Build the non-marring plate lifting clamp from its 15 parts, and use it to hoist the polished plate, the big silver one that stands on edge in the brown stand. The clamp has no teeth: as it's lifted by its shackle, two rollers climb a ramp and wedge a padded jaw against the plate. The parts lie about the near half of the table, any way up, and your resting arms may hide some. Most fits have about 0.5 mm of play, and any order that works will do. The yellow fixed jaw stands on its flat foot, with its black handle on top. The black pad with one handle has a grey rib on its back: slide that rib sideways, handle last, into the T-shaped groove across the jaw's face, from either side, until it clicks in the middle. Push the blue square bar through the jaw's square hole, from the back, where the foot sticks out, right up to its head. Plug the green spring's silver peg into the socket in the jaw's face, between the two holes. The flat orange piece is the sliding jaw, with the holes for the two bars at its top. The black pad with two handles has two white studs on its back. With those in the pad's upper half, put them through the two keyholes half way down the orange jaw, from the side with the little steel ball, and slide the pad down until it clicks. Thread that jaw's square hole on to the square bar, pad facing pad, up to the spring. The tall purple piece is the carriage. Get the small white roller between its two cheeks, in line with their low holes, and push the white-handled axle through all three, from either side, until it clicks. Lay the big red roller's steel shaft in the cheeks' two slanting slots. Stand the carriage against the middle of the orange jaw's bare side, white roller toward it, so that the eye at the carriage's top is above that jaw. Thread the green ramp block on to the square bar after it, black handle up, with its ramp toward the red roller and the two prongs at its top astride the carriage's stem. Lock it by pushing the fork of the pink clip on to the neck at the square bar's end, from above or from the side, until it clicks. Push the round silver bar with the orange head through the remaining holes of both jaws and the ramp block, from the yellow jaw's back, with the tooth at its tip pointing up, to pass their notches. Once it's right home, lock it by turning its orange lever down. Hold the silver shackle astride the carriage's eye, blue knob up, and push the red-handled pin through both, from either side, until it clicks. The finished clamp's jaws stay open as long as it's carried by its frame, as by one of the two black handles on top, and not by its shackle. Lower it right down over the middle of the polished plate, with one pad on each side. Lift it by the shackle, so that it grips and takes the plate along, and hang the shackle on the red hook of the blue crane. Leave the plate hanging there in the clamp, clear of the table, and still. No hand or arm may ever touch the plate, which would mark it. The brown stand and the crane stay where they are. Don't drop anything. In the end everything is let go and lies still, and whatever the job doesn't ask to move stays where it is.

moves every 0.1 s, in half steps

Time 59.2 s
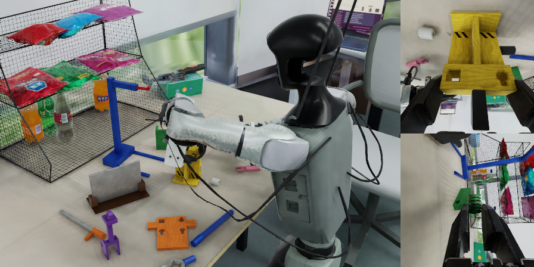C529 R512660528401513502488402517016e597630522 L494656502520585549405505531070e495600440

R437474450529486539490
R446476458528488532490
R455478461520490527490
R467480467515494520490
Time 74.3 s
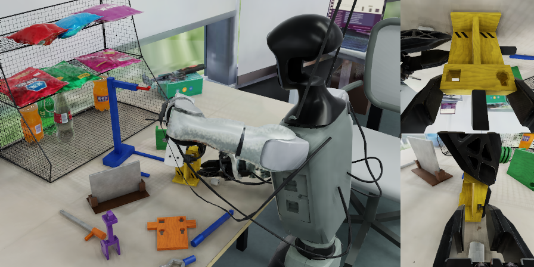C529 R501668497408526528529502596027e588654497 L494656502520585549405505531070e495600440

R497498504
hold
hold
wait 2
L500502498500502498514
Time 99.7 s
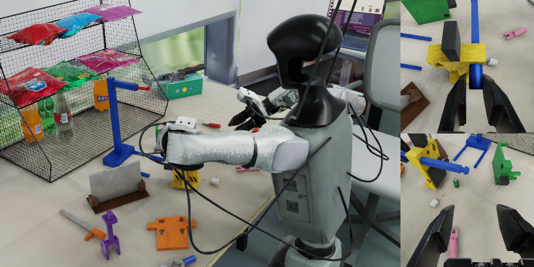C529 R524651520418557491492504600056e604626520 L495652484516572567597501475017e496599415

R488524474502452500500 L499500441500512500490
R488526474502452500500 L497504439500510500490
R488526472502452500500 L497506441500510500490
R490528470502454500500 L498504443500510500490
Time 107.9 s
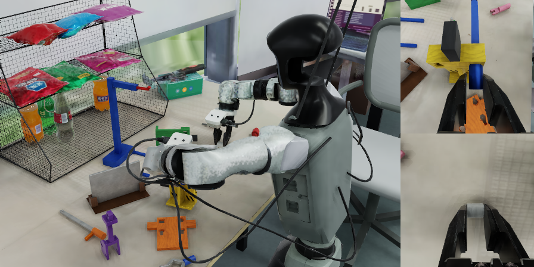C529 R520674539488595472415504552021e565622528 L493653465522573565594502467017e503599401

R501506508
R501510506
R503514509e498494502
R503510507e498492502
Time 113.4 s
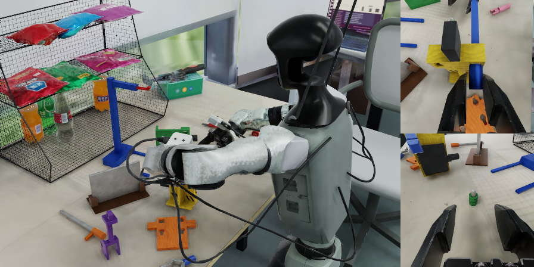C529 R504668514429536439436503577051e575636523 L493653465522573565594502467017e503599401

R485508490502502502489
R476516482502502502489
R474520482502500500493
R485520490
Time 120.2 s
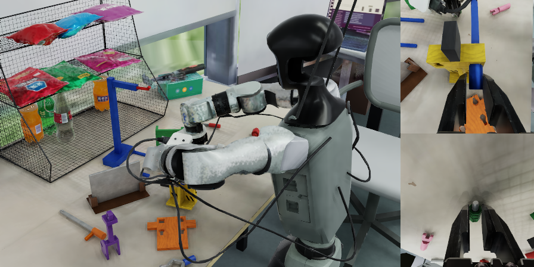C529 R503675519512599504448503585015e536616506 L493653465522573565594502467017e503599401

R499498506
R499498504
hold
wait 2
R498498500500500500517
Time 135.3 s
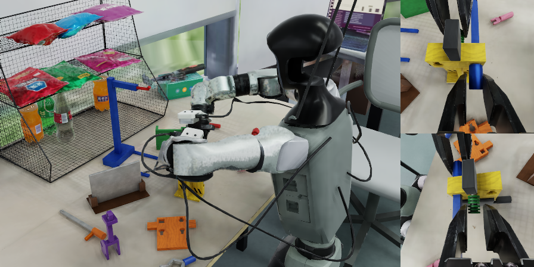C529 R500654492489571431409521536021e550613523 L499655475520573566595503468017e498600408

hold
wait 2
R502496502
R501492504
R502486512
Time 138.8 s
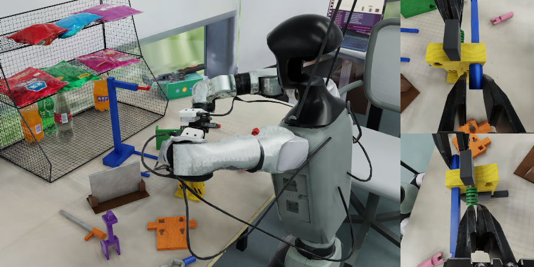C529 R500654494488572432409520537004e551613524 L499655475520573566595503468017e498600408

R501502490
R501500490
R501500494
R503500496
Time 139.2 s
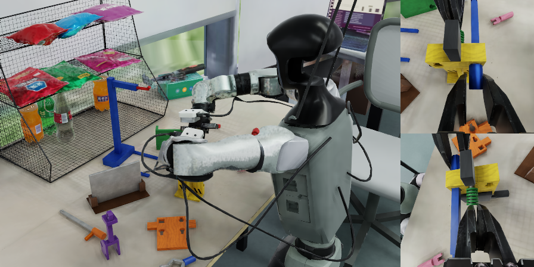C529 R500654494489572432409520537004e551613524 L499655475520573566595503468017e498600408

R504500499
R504500503e502490502
R505498507e502488502
R504496513
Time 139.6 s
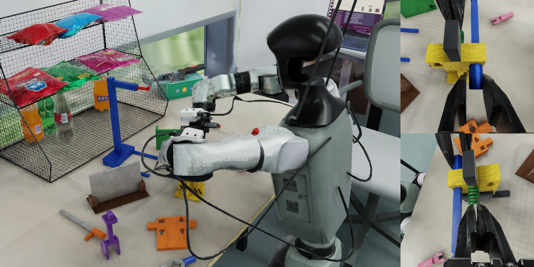C529 R501654495489572431409520535004e551611524 L499655475520573566595503468017e498600408

R506486525
R507474533
R508464542
R508462544
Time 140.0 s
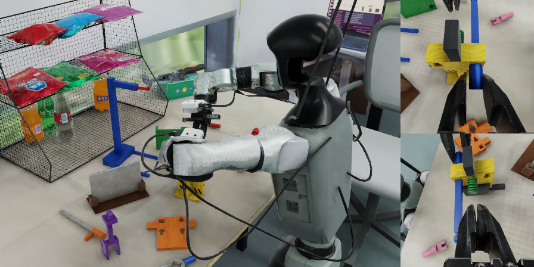C529 R502650500490572431409521535004e552609525 L499655475520573566595503468017e498600408

R504474529
R502490514
R501498506
hold
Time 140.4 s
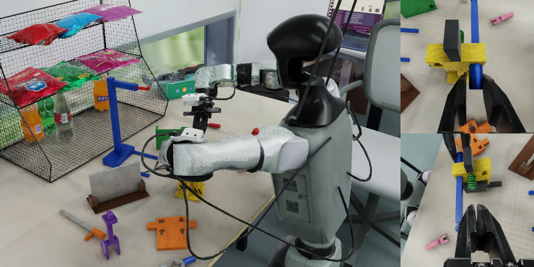C529 R503647503490571431409521535004e552608525 L499655475520573566595503468017e498600408

R499500504
hold
hold
hold
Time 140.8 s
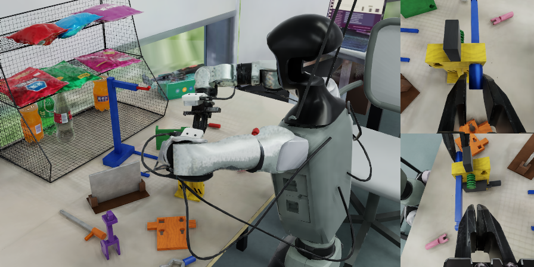C529 R502647503489571431409521536004e552608525 L499655475520573566595503468017e498600408

hold
L500500500500500500514
hold
L500500500500500500496
L500498500502500500489
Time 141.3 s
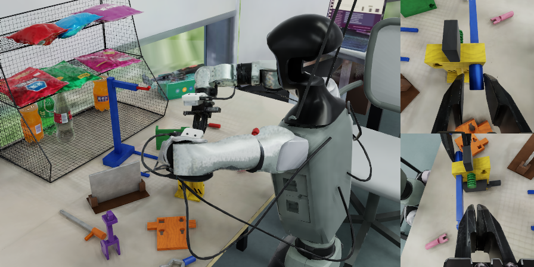C529 R502647503489572431409521536004e552608525 L499655475520573565595502468020e498600408

L500498500502500500494
hold
hold
hold
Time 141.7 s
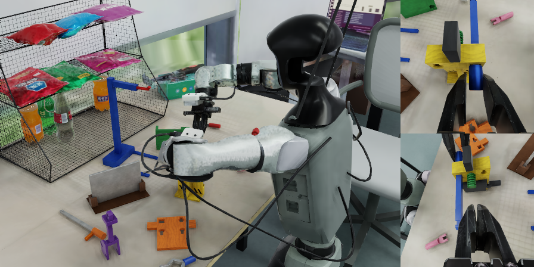C529 R502647503489572431409521536004e552608525 L499655475520572566595503468017e498600408

L498500500500500500517
L498500500500500500517
L500500500500500500509
hold
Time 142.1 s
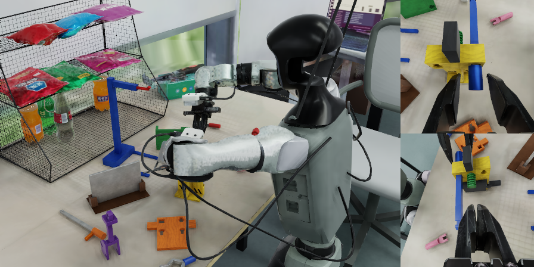C529 R502647503489572431409521536004e552608525 L499655475521572566595503468033e499600407

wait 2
L492482483
L487464466
L475488454499494496500
L471522451497490491500
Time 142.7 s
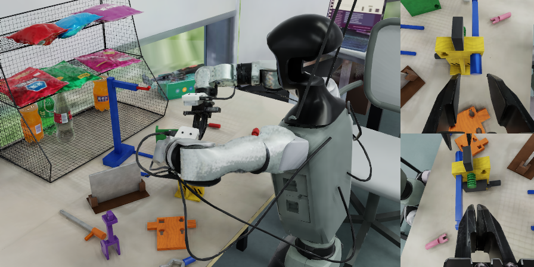C529 R502647503489572431409521536004e552608525 L496652469520572566596501470033e502599403

L475530466499492492500
L475534464499488494540
L476542460499486494540
L473554450497482491535
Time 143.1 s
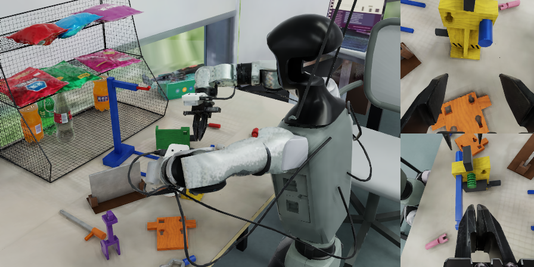C529 R502647503489572431409521536004e552608525 L492660461518572567598495478071e503601401

L479536467499488496516
L486524457500486500506
L490520442500482502500
L493526426500478500500
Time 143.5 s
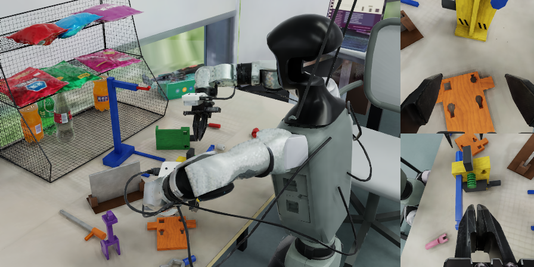C529 R502647503489572431409521536004e552608525 L489665454513573567599494487081e504602398

L497518451500486500500
L493508450501484504500
L492502446503482507500
L491502438501480506500
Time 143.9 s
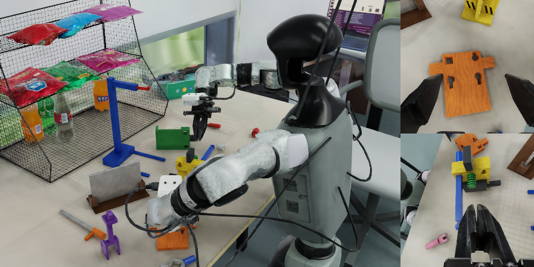C529 R502647503489572431409521536004e552608525 L488666442504572569600496499081e510601393

L493502450501484506500
L494502461501488504500
L495504467501488504500
L494502471500488502500
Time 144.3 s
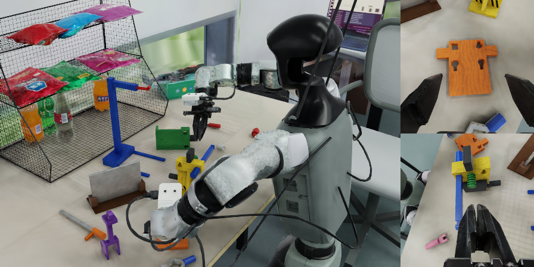C529 R502647503489572431409521536004e552608525 L487666436496571570600500506081e513601391

L496502475500488502500
L497504477500490502500
L497504477500490502500
L495504477500490502500
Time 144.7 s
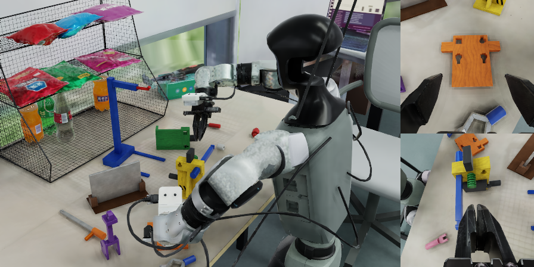C529 R502647503489572431409521536004e552608525 L487666433492571570599502510081e514600390

L495504477500490502500
L497504481500492500500
L498502488500494500500
L499502492
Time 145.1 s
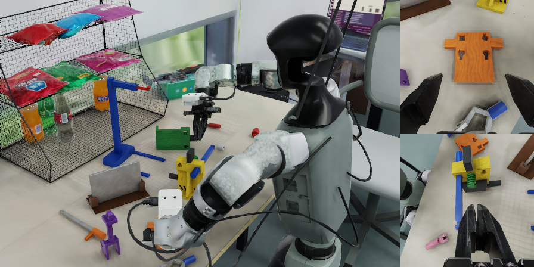C529 R502647503489572431409521536004e552608525 L486666431489570570599503512081e514600390

L501504492
L501504492
L501504492
L499502494
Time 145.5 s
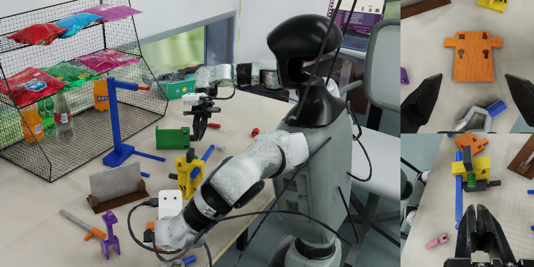C529 R502647503489571431409521536004e553608525 L486666431489571570599503513081e515600390

L499502496
hold
hold
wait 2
L500514516502498498500
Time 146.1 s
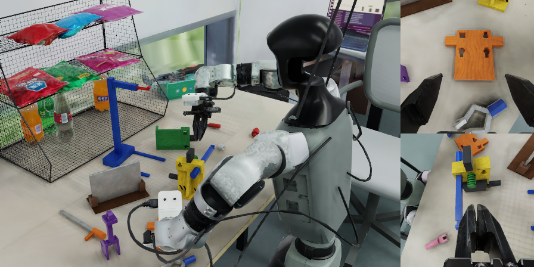C529 R502647503489571431409521536004e553608525 L486667431488571570599502514081e514600390

L500526528
L500522526504500499500
L499520522
L497518520
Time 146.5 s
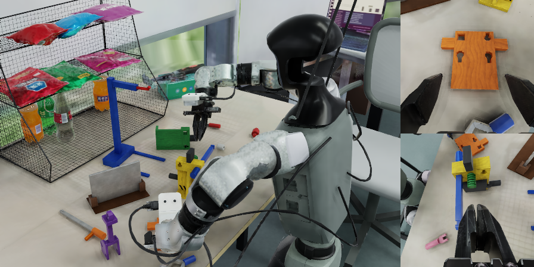C529 R502647503489572431409521536004e553608525 L486671435489570571599501514081e510603393

L499520520
L498512512
L499512510
L498510512
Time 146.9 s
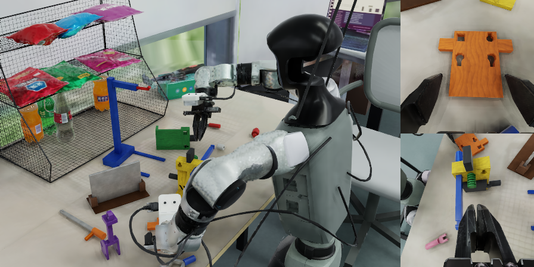C529 R502647503489572431409521536004e553608525 L486674437489570571599502514081e508604394

L500512512
L500512512
L500512512
L500508512
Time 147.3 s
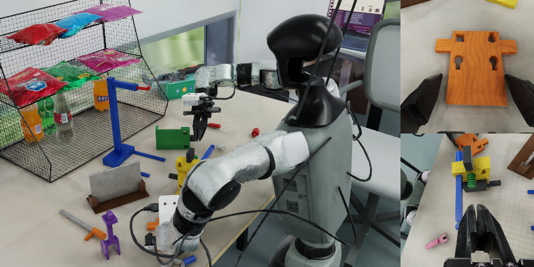C529 R502647503489572431409521536004e553608525 L486676439489570571599502514081e506606396

L501504508
L501502504
L502502502
L504502503
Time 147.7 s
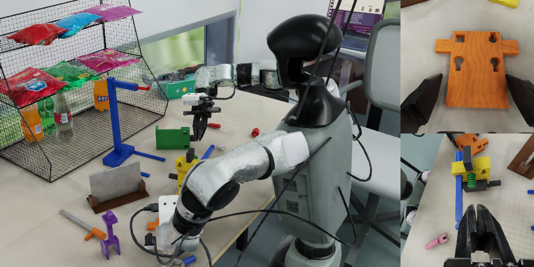C529 R502647503489572431409521536004e553608525 L486676439488570571599502515081e506606396

L503500505500500498460
L504500503500500498460
L502500502500500500460
L500500500500500500460
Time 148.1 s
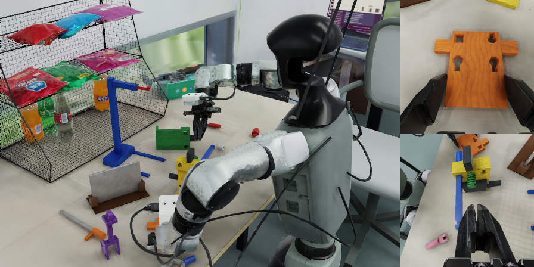C529 R502647503489572431409521536004e553608525 L486676440488570571599502515070e506606396

L500500500500500500460
hold
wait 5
R499488504492502513538 L500474502
R499478508484504528538 L500448502500502502490
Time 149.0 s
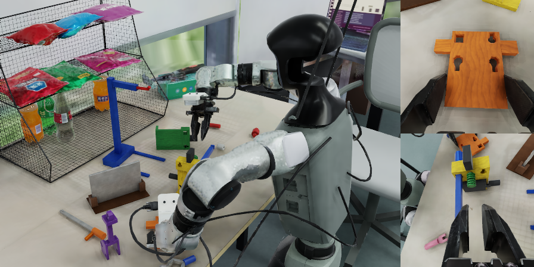C529 R503647504486570430409519537026e554609526 L485673439487569571599502516070e507605395

R497468506479504533525 L496428512502506512490
R496464499481500534506 L497426522505510521490
R494464499483500530500 L492428525504512525490
R497464506481502532500 L489426531506512529490
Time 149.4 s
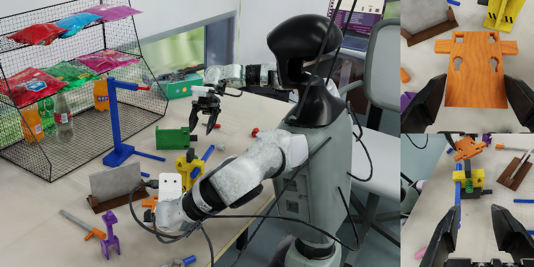C529 R503643505474558423407507536041e560611528 L483660442481565573598514514070e515600390

R497458508481504534500 L489424535505514535490
R499464508484504528500 L492438529504512529490
R499456506481504532500 L489434533505512533490
R501450510479506535500 L484424538506512539490
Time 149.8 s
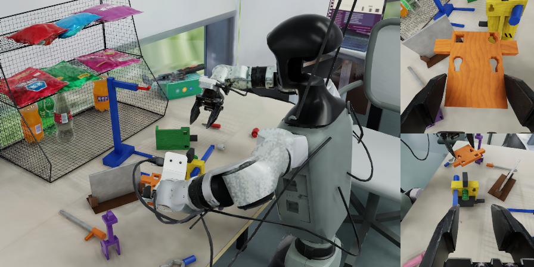C529 R503638507463544418408496539041e564613530 L481649447475559576595531508070e520598388

R503436519476508541500 L482416542507514548490
R505426521476510541500 L484418542505514547490
R511420522476510541500 L486426542503516547490e499488504
R513414524476512541500 L486430542503516549490e493488507
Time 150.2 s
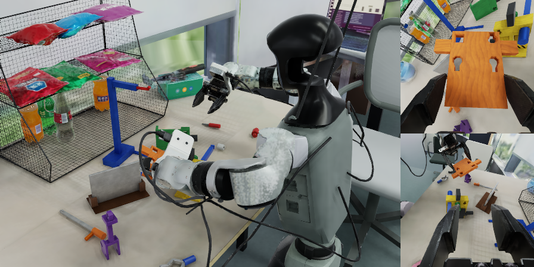C529 R504627511450523417414482547041e570615531 L479638453467551580585553502070e521598387

R517410523475510543500 L487432549503520551490
R519410523475510543500 L488430553505522551490
R511418510480508539500 L493448547501522549490
R502424498483508534500 L494458544499520546490
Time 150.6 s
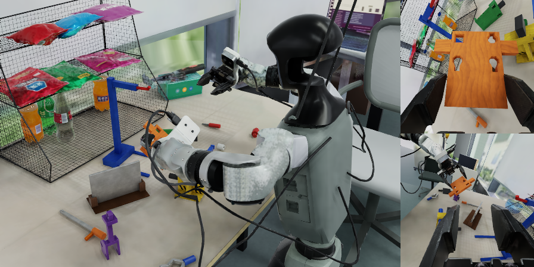C529 R506614514442500418422469555041e574615531 L477629461465541584567573492070e518597389

R501452494489504521500 L497464544501520549490
R502476498493502509500 L497466544501520549490
R502490500 L503470547503520549490
R502494500 L505470547505520547490
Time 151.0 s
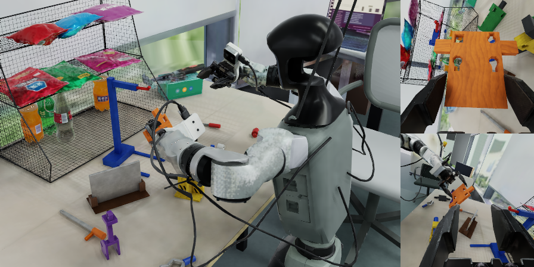C529 R506610513442494419425467557041e574615531 L478626469467532589545588485070e513598392

R502494500 L507468548507518548490
R502496502 L509466548507518550490
R502496502 L511466548509518550490
L513464548511516550490
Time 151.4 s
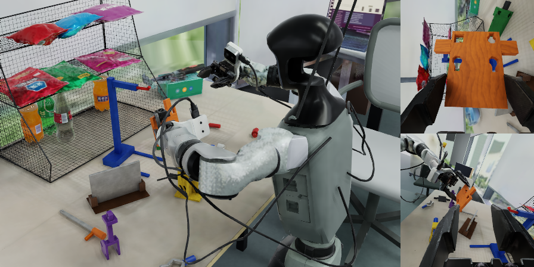C529 R506610513441493419425467557041e575615531 L480623477470522593520597484070e509599395

L515464551511516550490
L515462549512514552490
L517462549512514552490
L519460549515512551490
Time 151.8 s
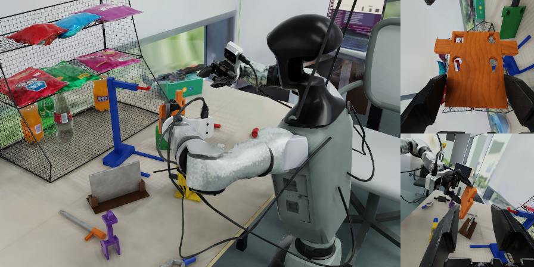C529 R506609513441493419425467557041e575615531 L483620486475510596492599487070e504600400

L517462547515512549490
L516464541514510544490
L515468535513508536490
L512476528510506530490
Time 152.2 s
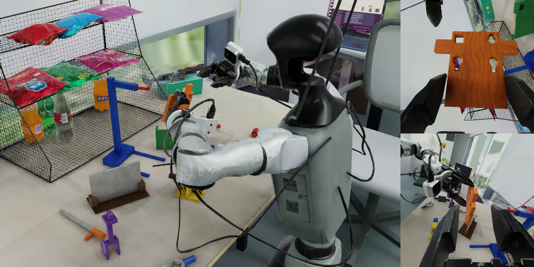C529 R506609513441493419425467557041e575615531 L486617492479502598472596493070e500601405

L511480522509504524490
L511484520509504522490e490516515
L508484517509504520490e490516513
L510478518509506520490
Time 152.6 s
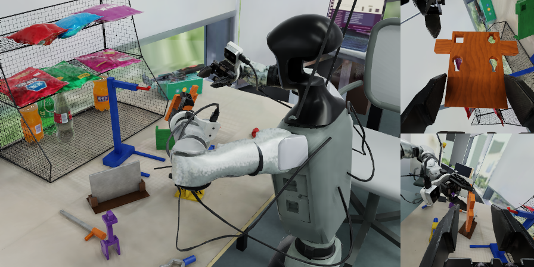C529 R506609513441493419425467557041e575615531 L488618495483498598462592496070e497604408

L510470518509504522490
L508476515508502517490
L504478511508502513490
L501480506507502509490
